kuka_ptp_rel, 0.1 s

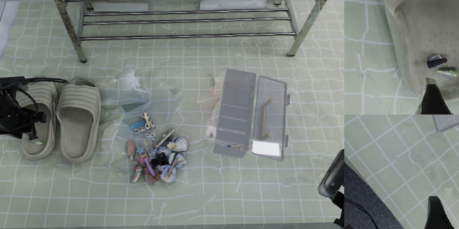R joints -3 41 -35 11 66 -61, 153 -271 161, 39 12 -91, 78 -57 26, 30. L joints 21 102 -68 -3 61 16, 311 405 69, -3 -2 -100, 7 -100 1, 30. Camera 9 49 761, 45 0 -89, -1 -100 0

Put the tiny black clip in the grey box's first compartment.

R: GRIP(30.4)
L: PTP_REL {A1 -0.02, A2 0.41, A3 -0.02, A4 -0.07, A5 -0.38, A6 -2.47}
L: GRIP(30.7)
